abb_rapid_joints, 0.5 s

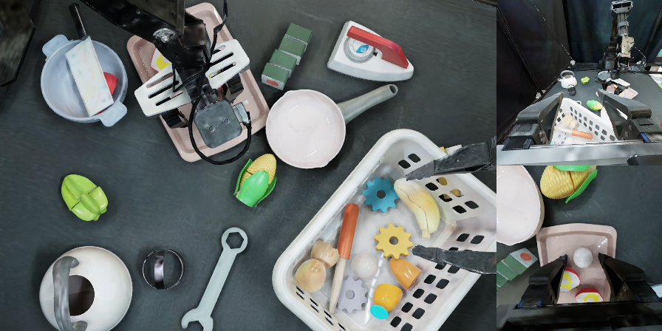R joints 5 12 30 -19 37 66, -2 -89 19, 18 20 -96, 71 -70 -1, 57. L joints 8 -50 71 -33 -19 35, 83 179 251, 31 -95 -10, -95 -30 -8, 62. Camera 161 27 756, -14 -4 -99, -30 95 0
T_ROB_R: MoveAbsJ [5.3,12.0,30.3,-19.2,37.5,65.6], vmax, fine, tool0;
T_ROB_R: g_MoveTo 57.2;
T_ROB_L: MoveAbsJ [8.2,-49.5,71.2,-32.9,-19.4,35.0], vmax, fine, tool0;
T_ROB_L: g_MoveTo 61.8;

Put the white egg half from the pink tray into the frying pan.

T_ROB_R: MoveAbsJ [5.3,12.1,30.4,-19.1,37.5,65.5], vmax, fine, tool0;
T_ROB_R: g_MoveTo 46.8;
